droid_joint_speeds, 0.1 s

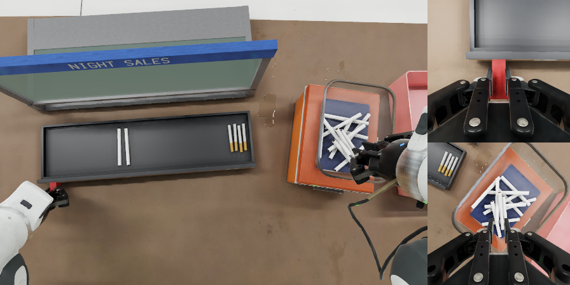R joints 41 -18 -25 -127 -13 126 -9, 525 -282 261, 28 4 -96, 52 -85 11, 20. L joints 0 -14 -6 -163 2 169 -10, 449 401 44, 34 3 -94, 8 -100 0, 18. Camera 446 18 877, 15 -2 -99, 0 -100 2

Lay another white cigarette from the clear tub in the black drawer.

[-0.01, 0.03, -0.02, -0.11, 0.00, 0.14, 0.00, 0.76, 0.00, 0.00, 0.00, 0.00, 0.00, 0.00, 0.00, 1.00]
